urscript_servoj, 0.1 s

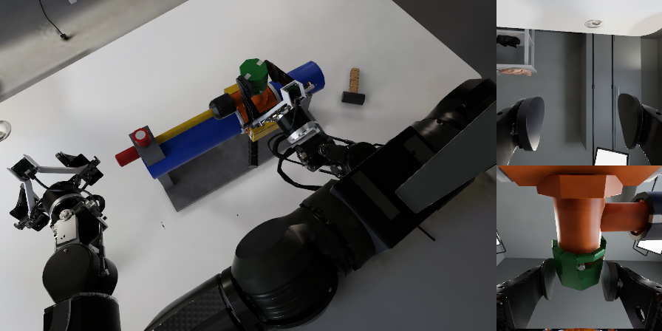R joints 0 9 -43 113 -8 -43 -9, 332 -47 283, 96 0 27, 1 100 0, 58. L joints -32 -73 47 97 -78 30 13, 396 381 246, 89 19 -42, -21 98 0, 72. Camera -6 206 852, 30 -21 -93, -58 -82 0
servoj([-0.0002, 0.1539, -0.7543, 1.9724, -0.1367, -0.7554, -0.1554]) # right
rq_move(78) # right
servoj([-0.5655, -1.2814, 0.8232, 1.6882, -1.3573, 0.5184, 0.2194]) # left
rq_move(36) # left

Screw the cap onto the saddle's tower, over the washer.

servoj([-0.0105, 0.1354, -0.7457, 1.9619, -0.1356, -0.7551, -0.1355]) # right
rq_move(128) # right
rq_move(32) # left
